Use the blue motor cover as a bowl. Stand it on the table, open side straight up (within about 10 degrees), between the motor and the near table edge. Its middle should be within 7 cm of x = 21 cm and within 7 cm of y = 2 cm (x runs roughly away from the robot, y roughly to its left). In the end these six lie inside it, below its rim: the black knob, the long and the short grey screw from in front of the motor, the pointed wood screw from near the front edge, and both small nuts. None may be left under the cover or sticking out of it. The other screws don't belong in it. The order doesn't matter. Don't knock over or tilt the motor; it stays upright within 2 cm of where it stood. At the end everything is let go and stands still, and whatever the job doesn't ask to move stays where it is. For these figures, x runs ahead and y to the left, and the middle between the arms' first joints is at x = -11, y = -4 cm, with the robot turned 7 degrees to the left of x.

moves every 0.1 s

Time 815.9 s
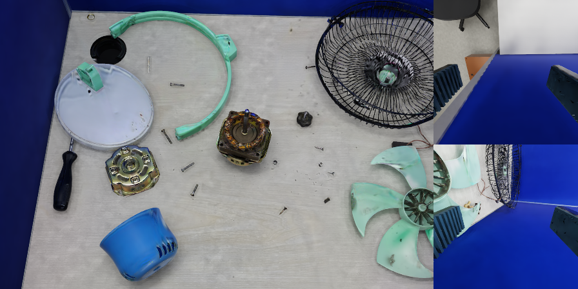C565 R606703327502537593502407537089e660687203 L392630299499600500504500600088e353622308

R498501501499501502500e496504501
R491505503497504506500e483517506
R481509505494507512500e467530511
R467511506492508518500e451540518
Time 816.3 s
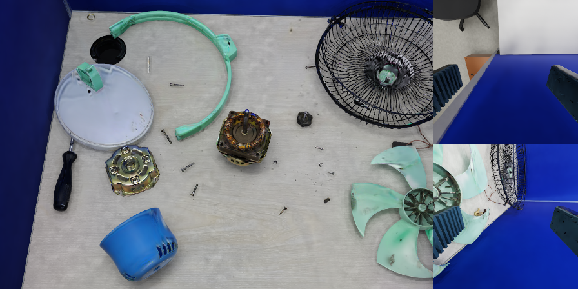C565 R600707327504544590516411543089e650694207 L392630299499600500504500600088e353622308

R451511505489508521500e437544524
R435508503487505524500e424543531
R420500500486501525500e418536534
R411492495485498525500e413527537
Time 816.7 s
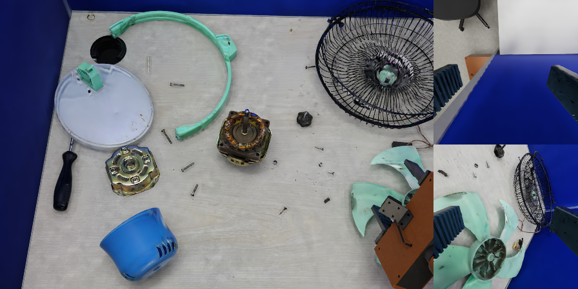C565 R572712327491562578546433558089e620710219 L392630299499600500504500600088e353622308

R407480492487494524500e415516536
R412473487489490521500e422507532
R424470485491490517500e433500527
R443473486493491512500e449496521
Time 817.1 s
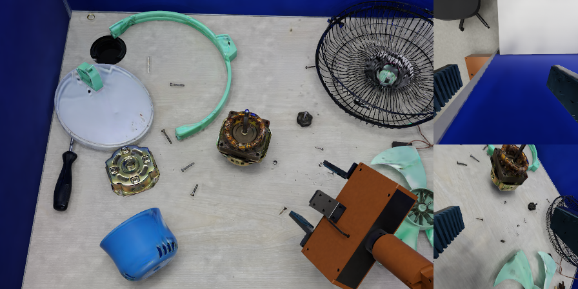C565 R537703322464568564553459574089e590714231 L392630299499600500504500600088e353622308

R465480491497494507500e470496513
R486490497500498503500e489498505
R496497499
R498499499
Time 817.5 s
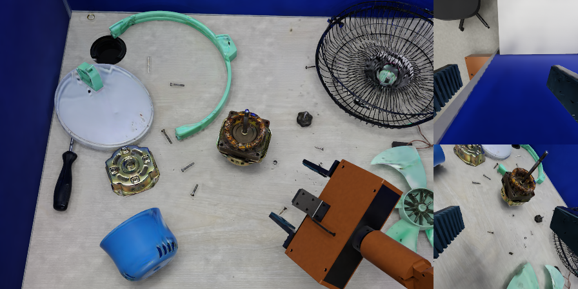C565 R531699321459567562553462576089e584713234 L392630299499600500504500600088e353622308

R499498500
R499497499
R498497499
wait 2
R496501500499498500500e498500504
R484503502498494500500e495498513
R468505503497489499500e490496523
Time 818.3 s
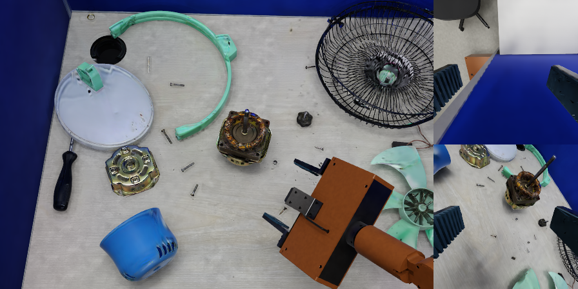C565 R526701321455568558548464580089e582712239 L392630299499600500504500600088e353622308

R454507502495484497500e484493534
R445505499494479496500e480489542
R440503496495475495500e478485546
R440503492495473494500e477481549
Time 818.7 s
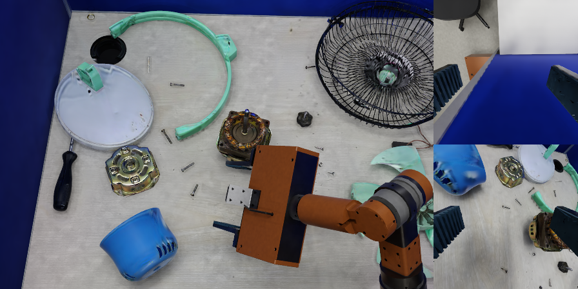C565 R502704320444576533515470594089e574707256 L392630299499600500504500600088e353622308

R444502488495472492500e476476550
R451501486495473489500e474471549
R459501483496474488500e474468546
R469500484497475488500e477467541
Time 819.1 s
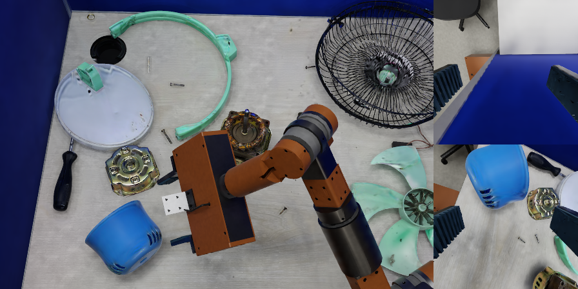C565 R482706313450586503472480594089e565696276 L392630299499600500504500600088e353622308

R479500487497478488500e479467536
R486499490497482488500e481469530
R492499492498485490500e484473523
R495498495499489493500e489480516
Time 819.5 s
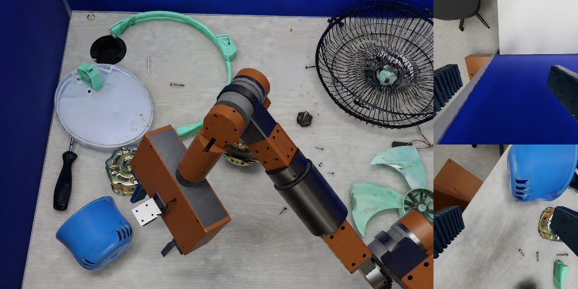C565 R477706309465593487446491584089e558684288 L392630299499600500504500600088e353622308

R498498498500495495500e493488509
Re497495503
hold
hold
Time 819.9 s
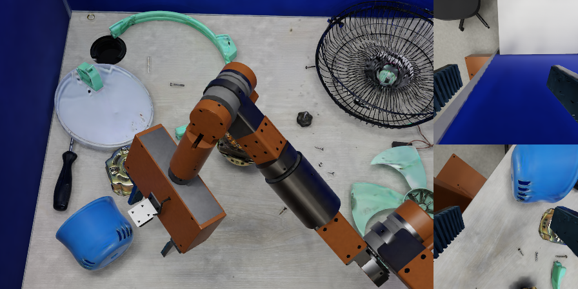C565 R476706308468594486443493582089e556681291 L392630299499600500504500600088e353622308

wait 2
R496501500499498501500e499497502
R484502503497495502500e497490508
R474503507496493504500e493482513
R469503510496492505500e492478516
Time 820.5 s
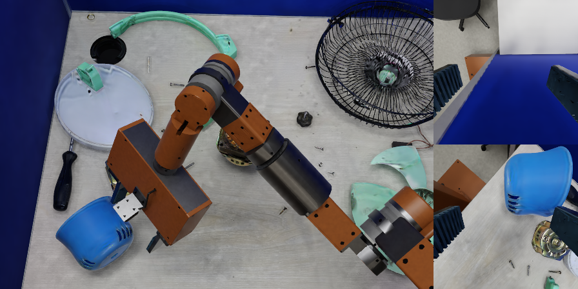C565 R468707310465591479437494577089e555677294 L392630299499600500504500600088e353622308

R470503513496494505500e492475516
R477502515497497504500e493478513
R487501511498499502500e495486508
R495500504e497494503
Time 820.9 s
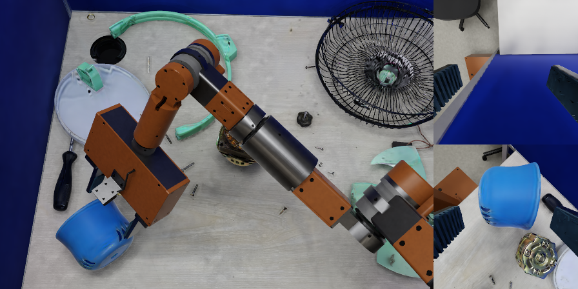C565 R460707315461588474434493575089e552669299 L392630299499600500504500600088e353622308

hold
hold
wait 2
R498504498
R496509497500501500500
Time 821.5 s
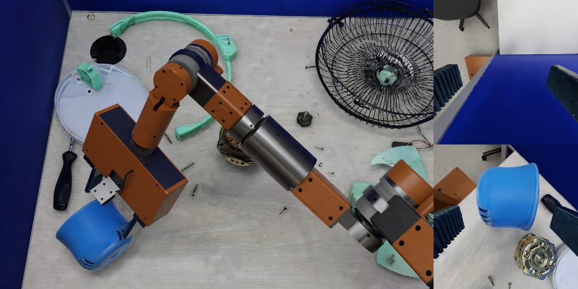C565 R459708315461588474434493575089e552669299 L392630299499600500504500600088e353622308

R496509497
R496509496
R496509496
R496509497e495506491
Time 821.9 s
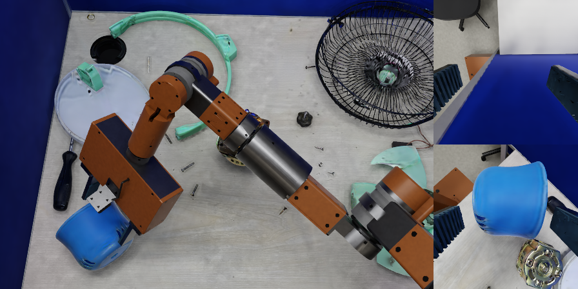C565 R457712314461588474434493575089e551671297 L392630299499600500504500600088e353622308

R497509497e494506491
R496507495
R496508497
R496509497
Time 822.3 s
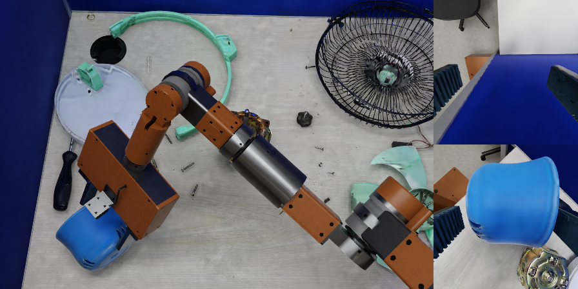C565 R455716312461588474434493575089e549673294 L392630299499600500504500600088e353622308

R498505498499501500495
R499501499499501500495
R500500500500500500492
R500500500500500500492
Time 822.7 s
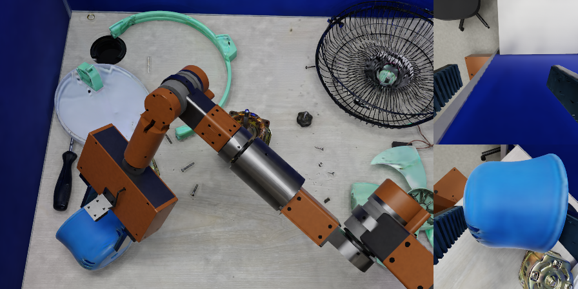C565 R455717312461588474435493575081e549673293 L392630299499600500504500600088e353622308

R500500500500500500492
R500500500500500500492
R500500500500500500492
R500500500500500500495
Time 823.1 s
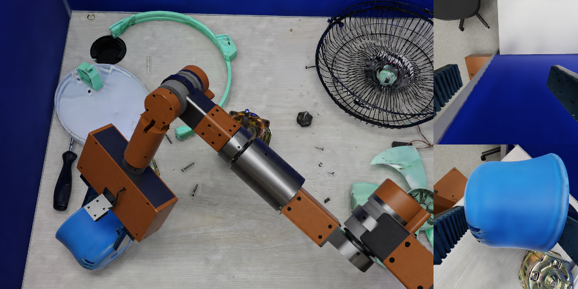C565 R455717312461588474435493575078e549674293 L392630299499600500504500600088e353622308

R500500500500500500495
R505500499500506499506
R509500498501512499500
R511500498501514500500
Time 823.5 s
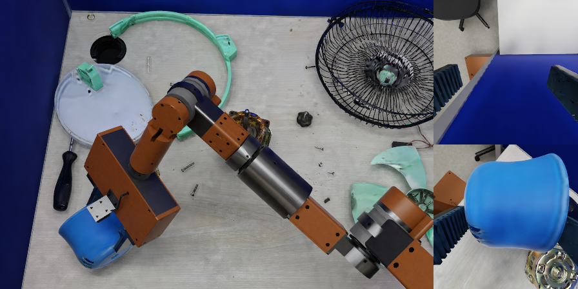C565 R457716311458589479444493583078e552678291 L392630299499600500504500600088e353622308

R512501497500515500500
R512501497500515500500
R512501497500514501500
R512501497499514501500
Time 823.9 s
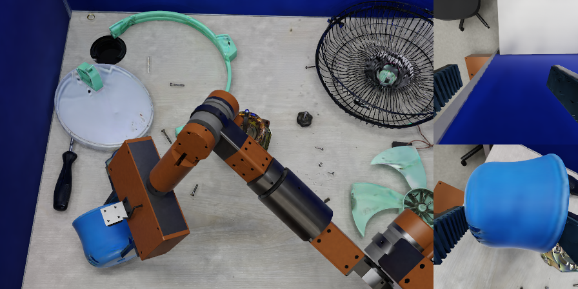C565 R462717310455588489465493593078e558686287 L392630299499600500504500600088e353622308

R512501497499515500500
R511500497500516500500
R511500496500516500500
R512500496500515500500
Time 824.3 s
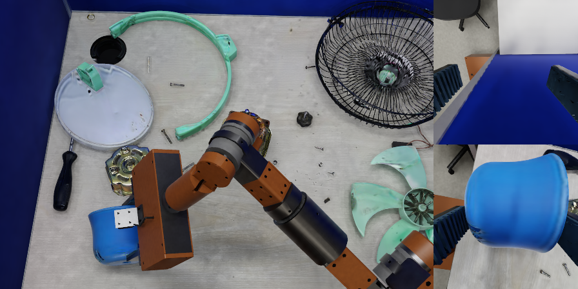C565 R467717309454589500489493599078e562692281 L392630299499600500504500600088e353622308

R512500497500515500500
R510500497500515500500
R509500496500513501500
R505500498500507501514
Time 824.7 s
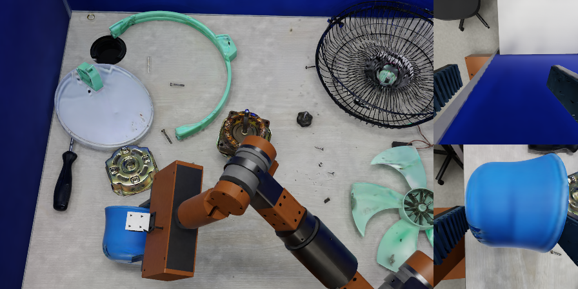C565 R471717308454588510509494599080e564696275 L392630299499600500504500600088e353622308

R501500499500501500511
R502496499500500500506
R505492499
R505490500
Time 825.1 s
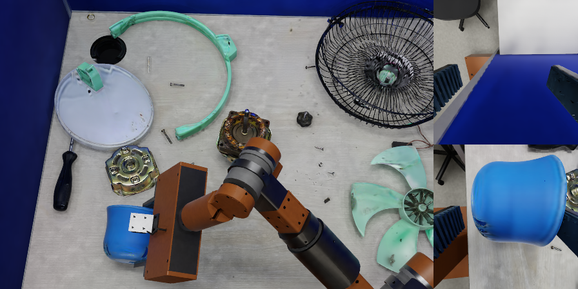C565 R473715307454588510510493599088e564697275 L392630299499600500504500600088e353622308

R505490499
R505490499
R504490500
R503490500
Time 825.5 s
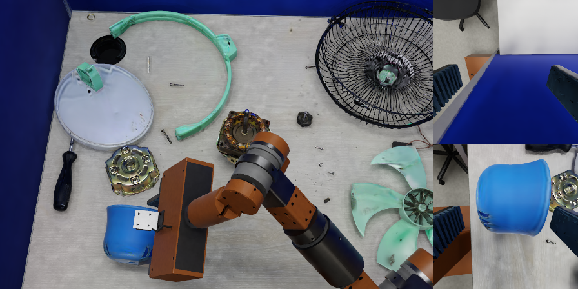C565 R475711307455589510510493599088e564696277 L392630299499600500504500600088e353622308

R503489500
R502488500
R500488500
R500494500
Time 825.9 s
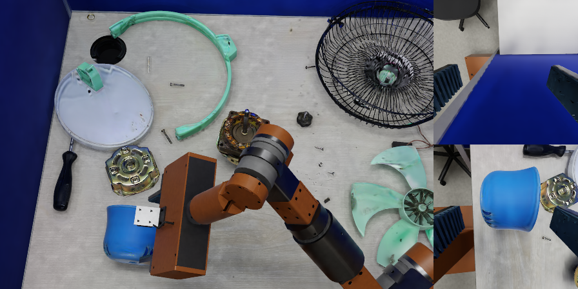C565 R476706307455588510510493599088e563694278 L392630299499600500504500600088e353622308

hold
hold
hold
R500500503499502500500e499499501
R502501510495508499500e497497503
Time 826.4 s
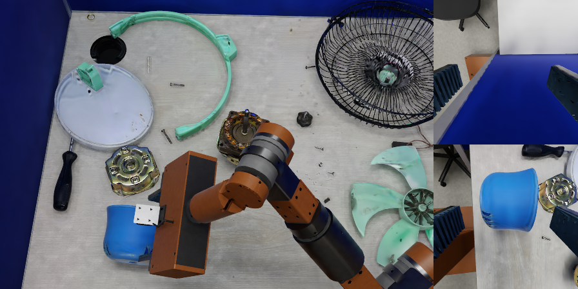C565 R476706308455589510513496599088e562694279 L392630299499600500504500600088e353622308

R505503519490515499500e495494505
R507505526485521499500e495492507
R510506530481526498500e493490509
R511507530478530497500e491488510
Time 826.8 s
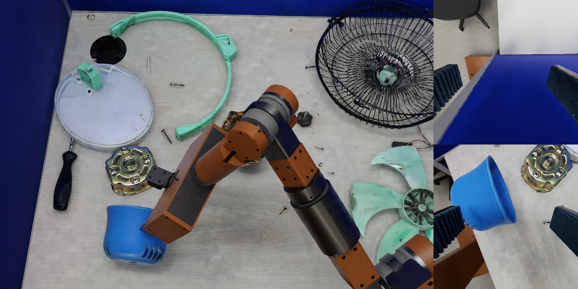C565 R480709319459591502547519586088e560690282 L392630299499600500504500600088e353622308

R511508527476532496500e491486511
R512508524475533495500e491485511
R511508518474532495500e491485511
R508507511473530495500e491485510
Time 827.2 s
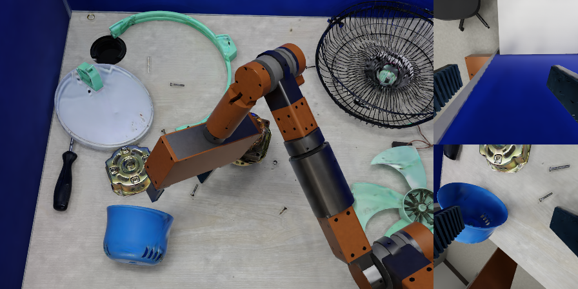C565 R486713328462591485582540540088e556684287 L392630299499600500504500600088e353622308

R506506506473528494500e491485510
R504504501475525493500e492486509
R503502497479520493500e494488507
R501501495483515495500e495491505
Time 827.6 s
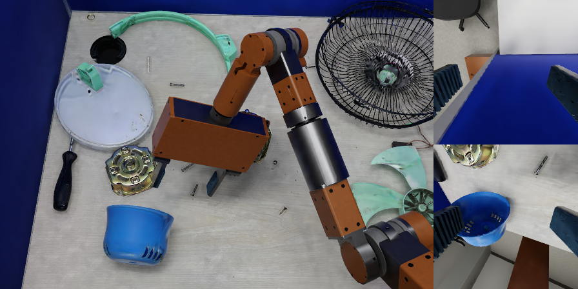C565 R487714328462586466592538493088e553678290 L392630299499600500504500600088e353622308

R500500496487511496500e496493504
R499500497492506497500e498495503
R500500499497502499500e499498501
hold
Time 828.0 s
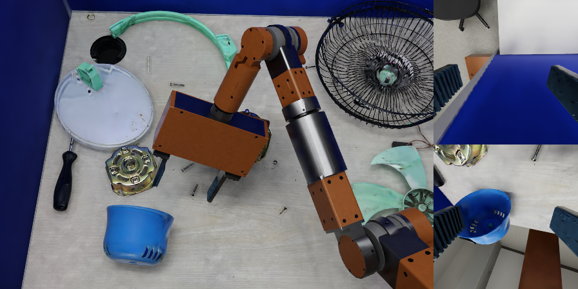C565 R487714327462584461592534482088e552676292 L392630299499600500504500600088e353622308

hold
hold
hold
R498504497500500500492
R497509494500500500492
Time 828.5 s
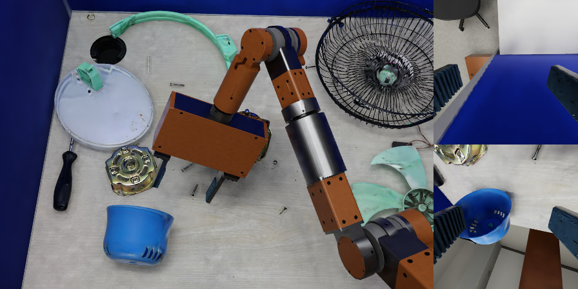C565 R487715326462584461592534482084e552677291 L392630299499600500504500600088e353622308

R497510493500500500488
R497510493500500500490
R497510493500500500487
R497511493500500500490
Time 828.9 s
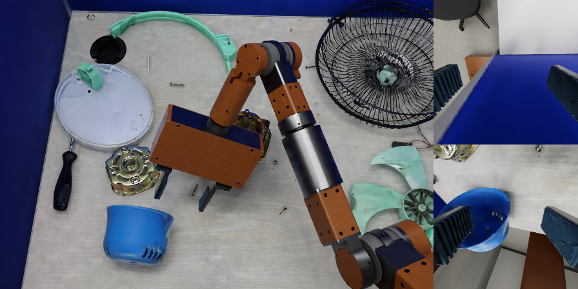C565 R486720323462584461592534482069e551680288 L392630299499600500504500600088e353622308

R496511493500499500486
R497510493500499500489
R497510493500500500486e505507497
R497511492500500500489e506507497
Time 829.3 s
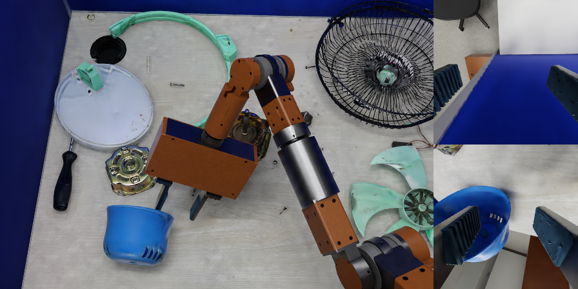C565 R484724320462584461593534483052e552682286 L392630299499600500504500600088e353622308

R498511494500500500487
R497509495500500500490
R498506496500500500495
R498506497500500500490
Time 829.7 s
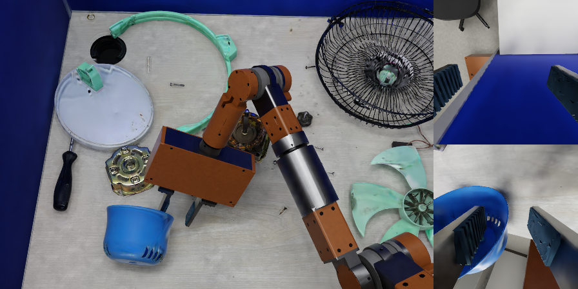C565 R483728318462584461592534482040e552684284 L392630299499600500504500600088e353622308

R497507497500500500490
R497506496500500500495
R499504497
R499504498500500500491e505501503
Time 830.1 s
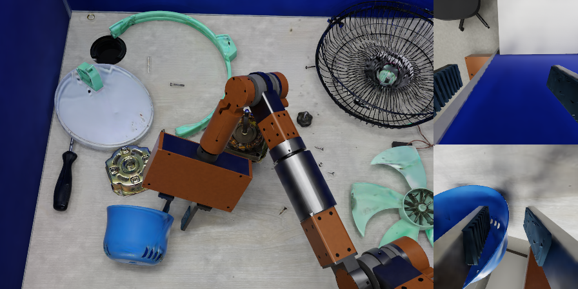C565 R482730316462584461592534482032e552685283 L392630299499600500504500600088e353622308

R498505498500500500491e505501503
R499506498500500500495
R498504498
R499503499
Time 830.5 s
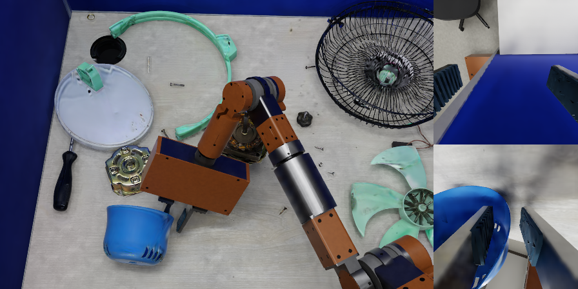C565 R481732316461584461592534482026e553685283 L392630299499600500504500600088e353622308

R500502499500500500474
R500500500500500500475
R500500500500500500485
R500500500500500500495
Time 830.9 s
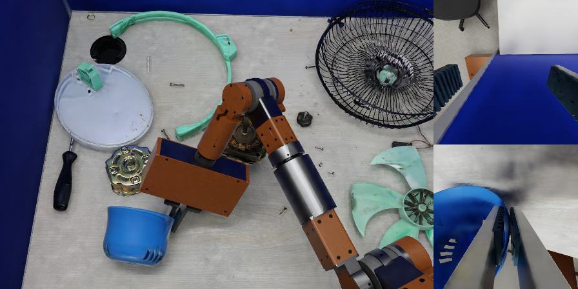C565 R481732316461584461592534482006e553686282 L392630299499600500504500600088e353622308

R500500500500500500495
hold
R500495500
R500491500
R500490500
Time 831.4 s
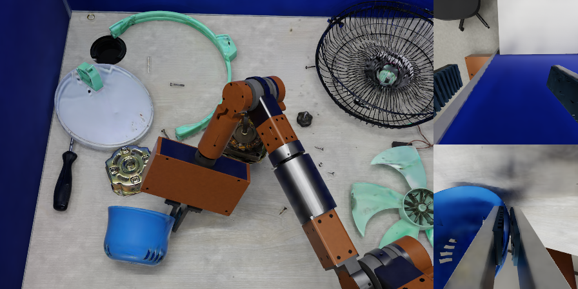C565 R481731316462584461593534482006e553685283 L392630299499600500504500600088e353622308

R500490501
R499494501
hold
Re503499504
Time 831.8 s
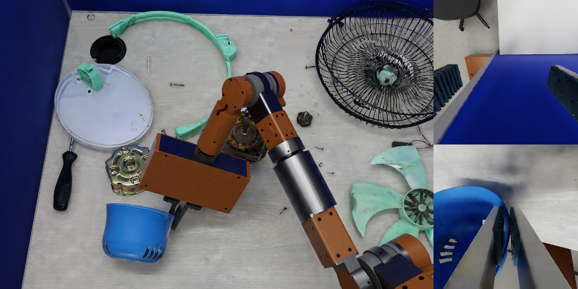C565 R481728316462584461592534482006e553685283 L392630299499600500504500600088e353622308

Re504500504
hold
hold
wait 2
Re501500501
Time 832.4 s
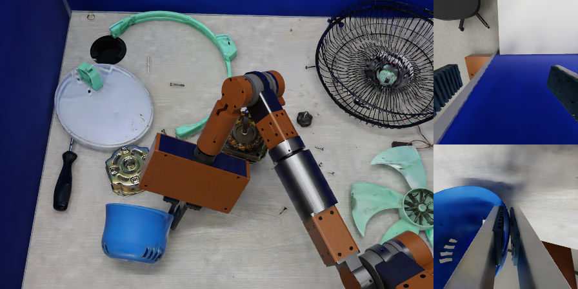C565 R481728316462584461592534482006e554685284 L392630299499600500504500600088e353622308

R499500499501498503496e502502498
R498500499502496506496e503506495
R497500499503495508496e504508492
R497499498505495511496e505512489
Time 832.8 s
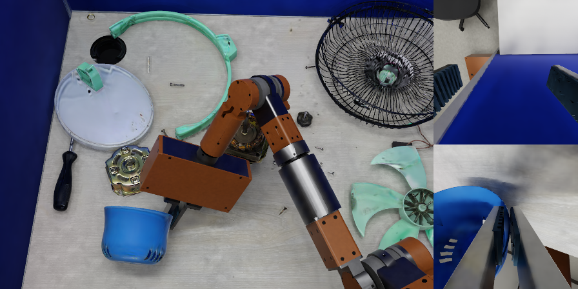C565 R480728316456581462589544490006e555687281 L392630299499600500504500600088e353622308

R498499498507494513496e507515485
R499500499508493515496e508515483
R500499499509493516496e508516481
R502499500511493516496e509517479
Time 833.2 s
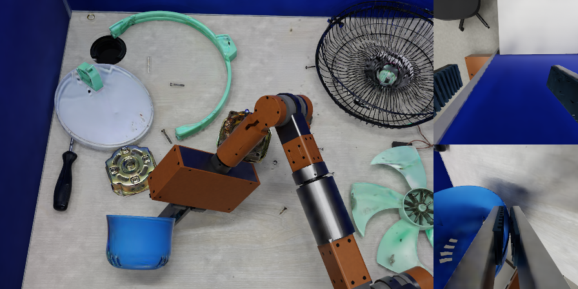C565 R479727316442575468577564508006e558694273 L392630299499600500504500600088e353622308

R504498500514493517496e510518476
R507498500515494517496e511518473
R510498501516495516496e511517472
R513497501519495514496e512516471
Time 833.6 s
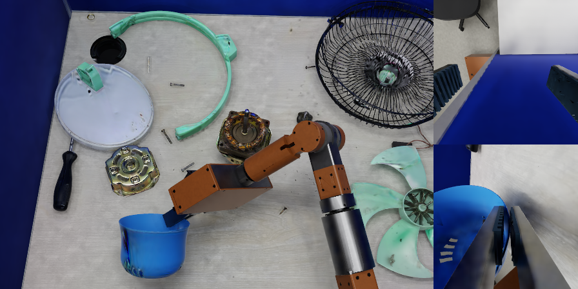C565 R482725316427565480557575533006e562701262 L392630299499600500504500600088e353622308

R517497501520496513496e512516469
R519497500521496512496e512514467
R522498500522497510496e512513467
R524497499522498508496e512511466
